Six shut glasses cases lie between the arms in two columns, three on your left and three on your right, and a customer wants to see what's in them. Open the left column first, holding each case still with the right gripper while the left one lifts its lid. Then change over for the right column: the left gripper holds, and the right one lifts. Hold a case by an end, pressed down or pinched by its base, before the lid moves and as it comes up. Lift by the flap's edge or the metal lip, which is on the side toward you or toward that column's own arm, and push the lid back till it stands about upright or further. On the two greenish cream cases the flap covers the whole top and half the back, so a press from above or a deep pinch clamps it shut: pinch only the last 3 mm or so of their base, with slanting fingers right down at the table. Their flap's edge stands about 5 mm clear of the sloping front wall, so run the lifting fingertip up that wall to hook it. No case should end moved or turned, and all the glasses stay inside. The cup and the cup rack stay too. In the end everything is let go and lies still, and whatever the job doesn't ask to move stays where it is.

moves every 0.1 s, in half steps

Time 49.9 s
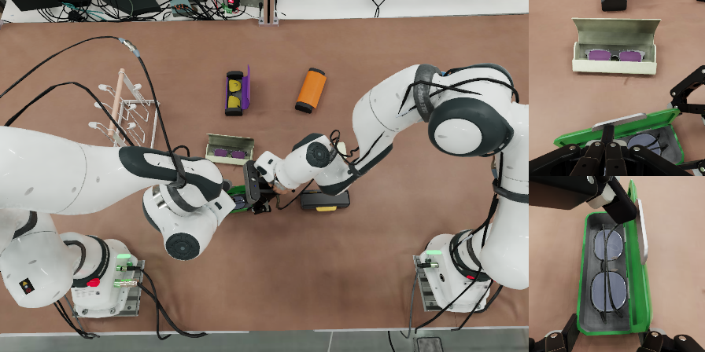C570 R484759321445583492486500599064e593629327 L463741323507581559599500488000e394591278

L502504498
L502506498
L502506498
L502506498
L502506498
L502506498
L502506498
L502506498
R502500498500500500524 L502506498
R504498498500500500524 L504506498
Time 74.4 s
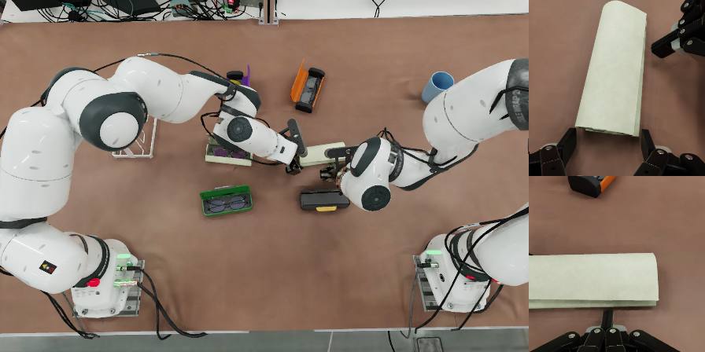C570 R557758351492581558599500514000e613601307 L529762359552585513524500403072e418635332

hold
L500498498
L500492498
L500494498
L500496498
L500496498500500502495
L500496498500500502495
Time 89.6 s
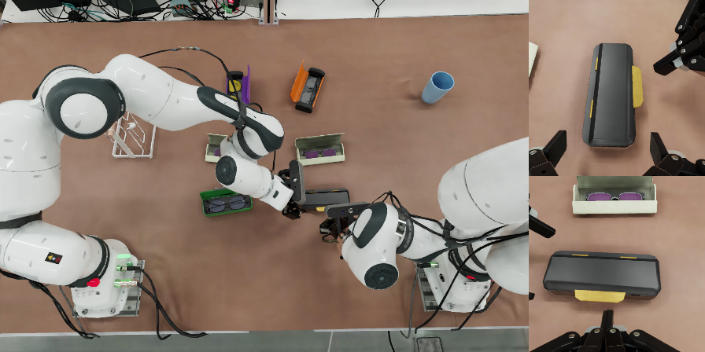C570 R553751305494582556599499512000e614593282 L531752320562579502504500400089e411631334

R502496502
R502496502
R502496500
hold
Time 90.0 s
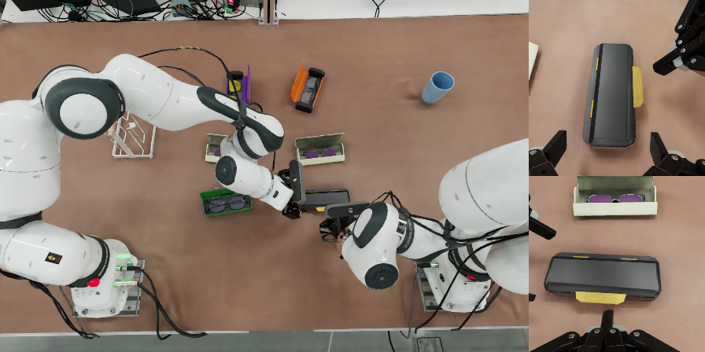C570 R553750306494582557599499512000e614593282 L531752320562579503504500400089e411631333

hold
hold
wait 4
R498512498 L502512500
R498522498 L504522500
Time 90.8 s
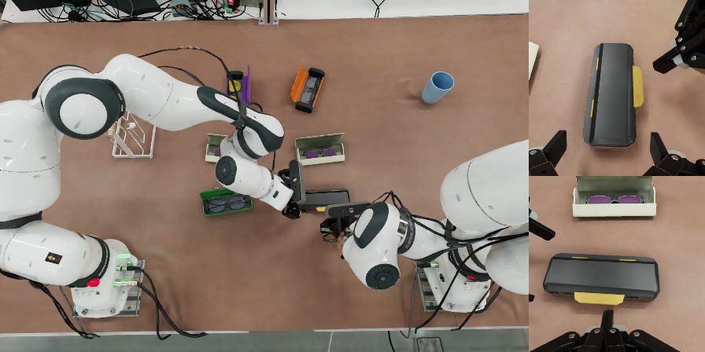C570 R553750306493582557599499512000e614593282 L531753320562579503504500400089e411631334

R498530498 L506530500
R498538498 L508536498
R500544498 L510536496
R500548496496504496500 L512534496
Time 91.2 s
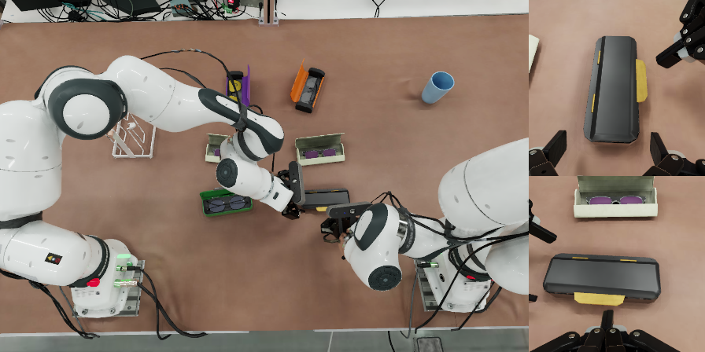C570 R554751306492581558599500513000e613594283 L530755320560580504506501400089e411632334

R496546496496504496500 L514530496
R492542496496504496500 L516524498
R488538498 L516518500500504496495
R486534498 L518514502500504494494
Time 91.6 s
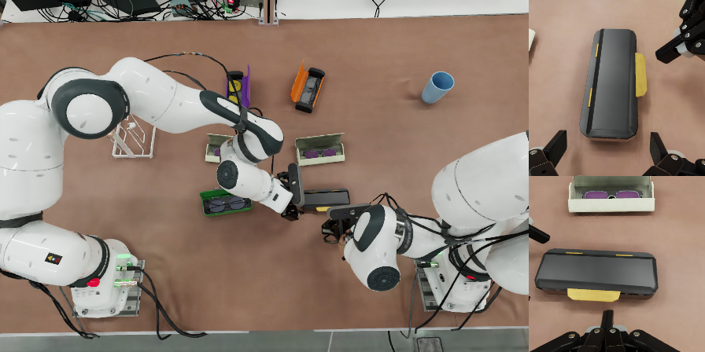C570 R555753306493581558599500512000e611595285 L530757320560580504506501400086e412634335

R486532500 L518512502500504494490
R486530502 L518512500500504494495
R488530502 L520510500498504494491
R488528502 L518510500498504496500
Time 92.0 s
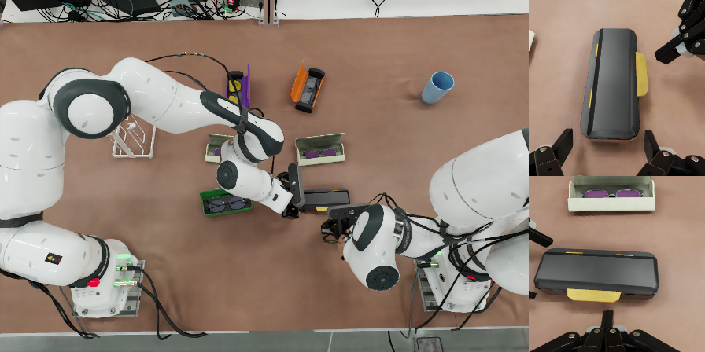C570 R554754306493581558599499512000e610595286 L530758320560580504505502400076e412635335

R488528502 L516506498
R488528502 L510504496
R488528502 L506500496498502498484
R492528498 L502496496500502498484
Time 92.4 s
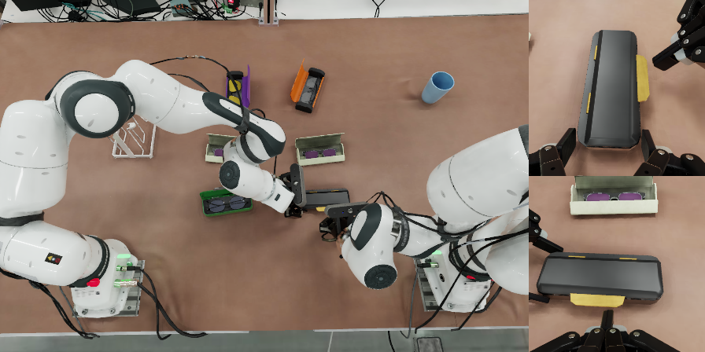C570 R553754307493581558599500512000e609596287 L532760320562579503505500400068e412638336

R498528492494502498500 L498494498500502500486
R504524490494500498500 L496494500500502500494
R506516490 L496494502500502500494
R506506494 L496494502500500500494
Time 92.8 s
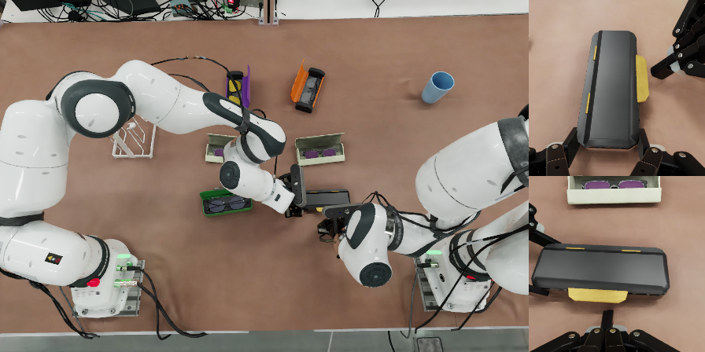C570 R553758306494583556599499511000e606598291 L533760320562579503504500400064e412638336

R502496498 L496494502
R500492502 L496494500
R500490502 L496494498
R500490502 L496496498
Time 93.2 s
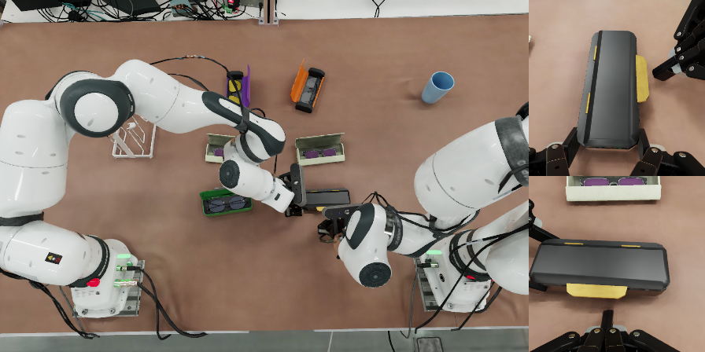C570 R553758306494583556599499511000e606598291 L533759320562578503504500400064e412638337

R500490508 L496498498
R500492512 L494500498
R500492516 L494500498
R500492520 L494500498
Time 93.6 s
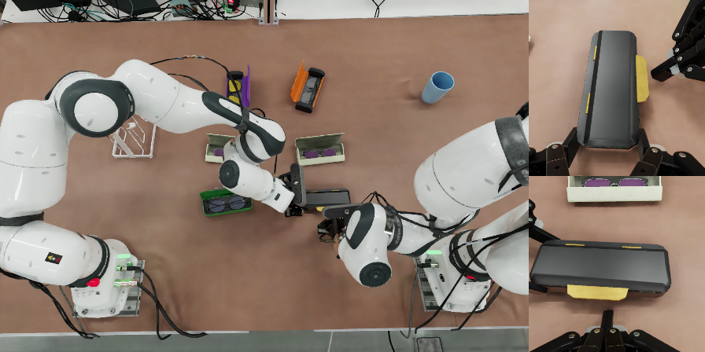C570 R553758307494583556599499512000e606598291 L533759320562578503504500400064e412638337

R502490522 L496500500
R502490522 L496498502
R502486520 L498498502
R502484520
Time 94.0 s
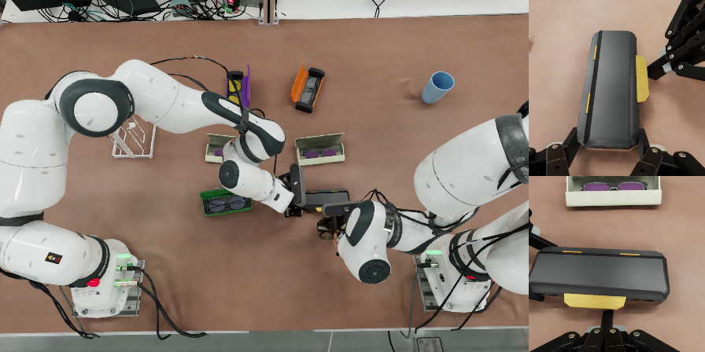C570 R553758308494582557599499511000e606598292 L532759320562578502504500400064e412638337

R502478516
R502472516
R502458518
R506444520
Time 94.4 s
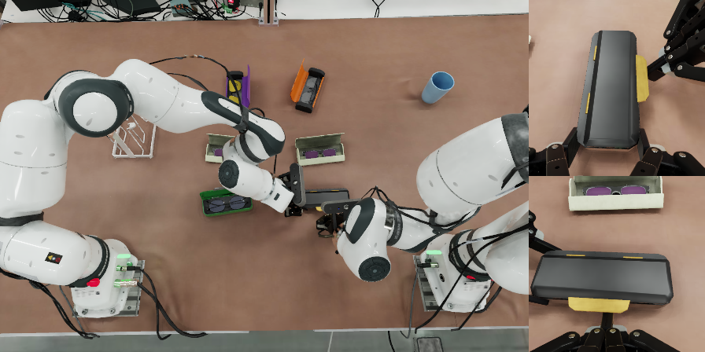C570 R551756309493583556599501511000e608597290 L532759320562578503504500400064e412637337

R510432532
R514422542 L498504496
R515420554 L498506492
R517424562 L498506490
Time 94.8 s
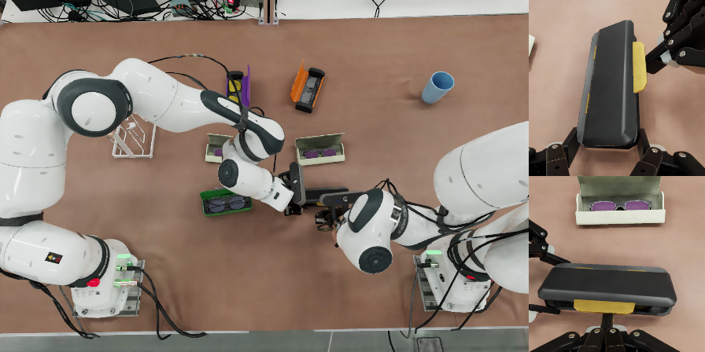C570 R550749313493583555599501512000e614594285 L532758321562578503504501400064e411637337

R521442554 L500506492
R523456550 L502504496
R524470542 L506502500
R522476538 L506500502
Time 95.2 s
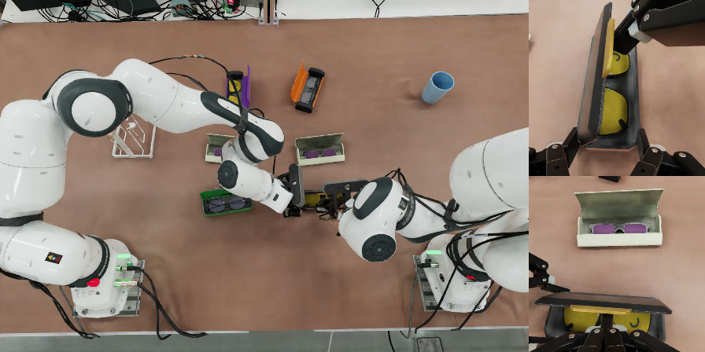C570 R550744320492582557599501512000e619592281 L531759320562579503504500400064e411637336

R520480532 L506500502
R518482530 L506500502
R516482528 L506500502
R514482528 L504500502
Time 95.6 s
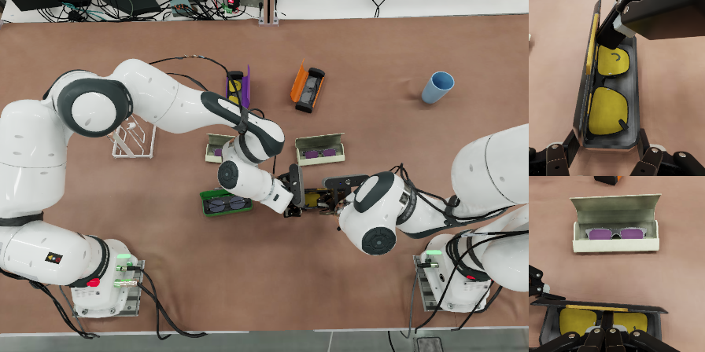C570 R551743323493582556599500512000e619592282 L531759320562579503504501400064e412637336

R512482530 L504500502
R510482532 L504500502
R508484528 L504500502
R506484522 L504500502
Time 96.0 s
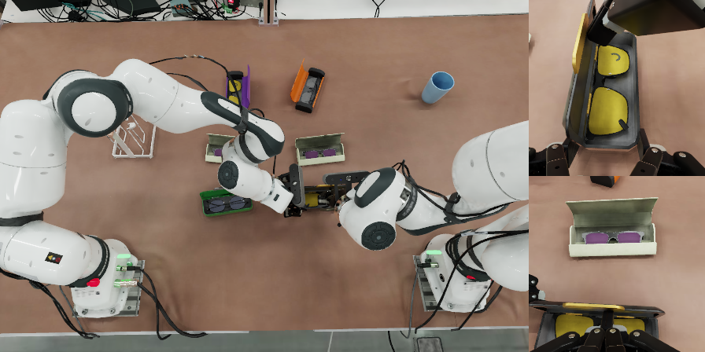C570 R552743325494583556599500511000e620592282 L532759320562579503504501400064e412637336

R504484518 L504500502
R504484514
R504484514
R504484514
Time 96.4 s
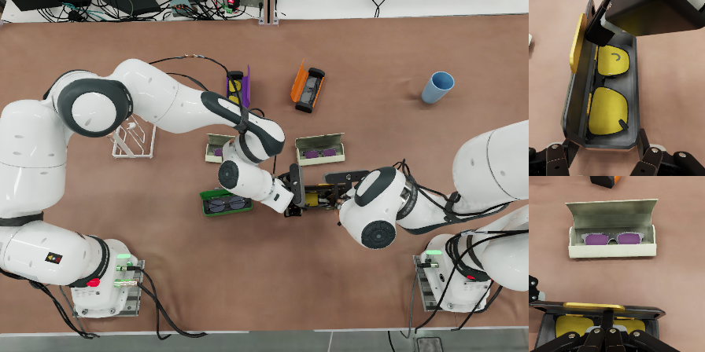C570 R552743325494583556599500511000e620591282 L532759320562579503505501400064e412637336

R504486512
R504490508
R506494502 L500504496
R508500498 L500504496
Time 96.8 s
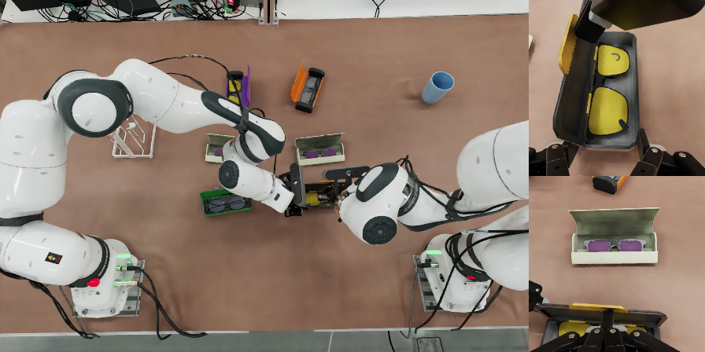C570 R551741327493582557599500512000e621591281 L532759320562579503505501400064e412637336

R508502494 L498504498
R508504494
R506504496
R502502496
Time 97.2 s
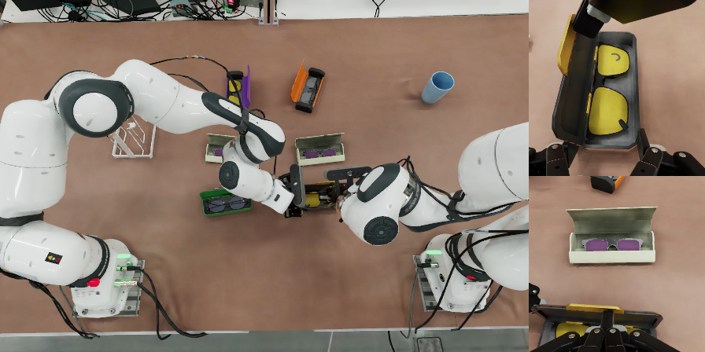C570 R552741327493582556599500512000e621591281 L532759319562579503505500400064e412637336

L500498504
L500498504
L500498504
L500498504
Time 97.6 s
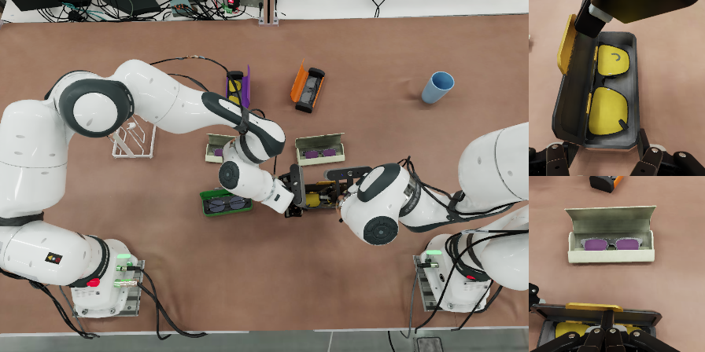C570 R552741327494582556599500512000e621591281 L532759320562579503505500400064e412638337

hold
hold
hold
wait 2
L498498500500502500525
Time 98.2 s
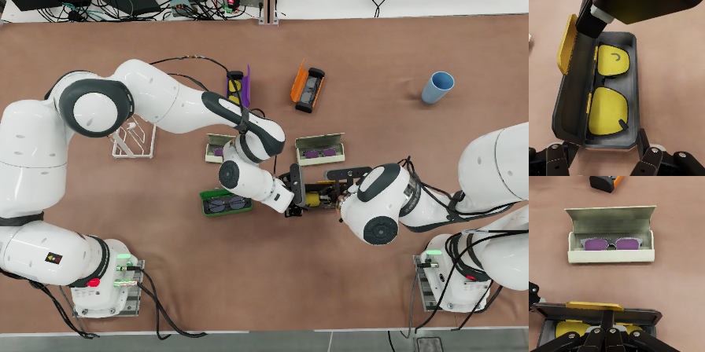C570 R552741327494582556599500512000e621591281 L532759320562579503505500400064e412638337

L496496500500502500525
R500500488 L482490500500502500525
R502498476 L468484502502500500512
R504482466 L440472501
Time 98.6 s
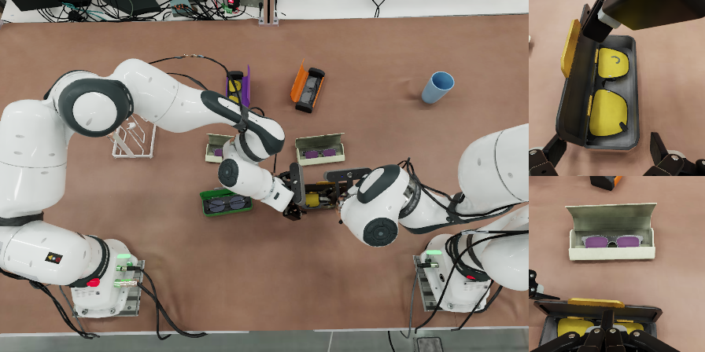C570 R552741325494583555599500511000e622591280 L532758320562578502504499400089e411637337

R506466462 L416460497
R506466474 L420466495
R506444484506498500540 L420444495
R508428488504498500540 L422422495504500504500
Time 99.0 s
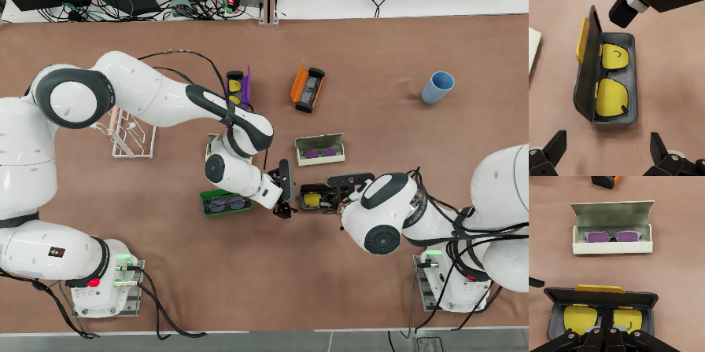C570 R552737320495584555599498511007e627590272 L524753320563578500503497400089e403632337

R506414492504498502540 L424400493506500504500
R506402496506498504540 L422386495506496504500
R508412502506498504540 L426400497508494506500
R512426504506498502540 L430418497508494508500
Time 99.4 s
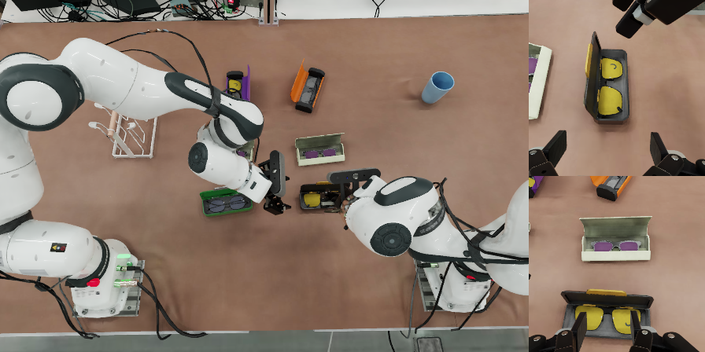C570 R551724319494583555599500512056e638590261 L518737319564577498501497400089e397619331

R514454506504500500538 L444454497508494508500
R514480506502502498526 L458480498506492508500e481450456
R512496506502502498514 L468496498504492506500
R510504506 L474504498502494506500
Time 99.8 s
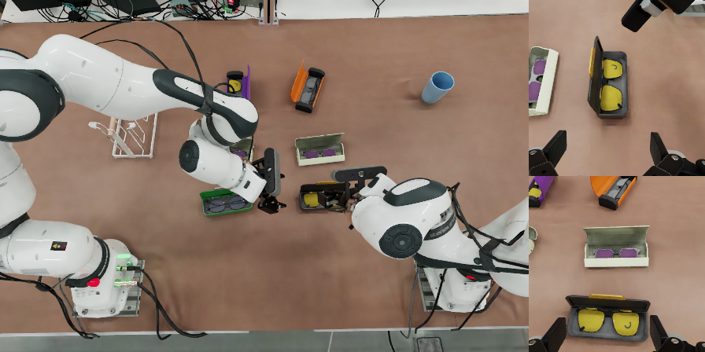C570 R552720319492582556599501512088e644590257 L515732319563577500502499400089e395612325

R508504506 L478508502502494504500
R508504506 L480508504504496504500
R506502506 L484504504504496504500
R504502504 L490502502
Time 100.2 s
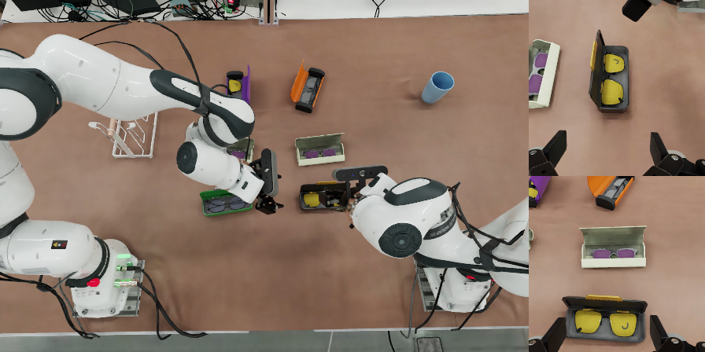C570 R553720319494582557599500511088e644590257 L512733319562578501504499400089e394612325

L496498502
L498496502
L500494502
L502496502
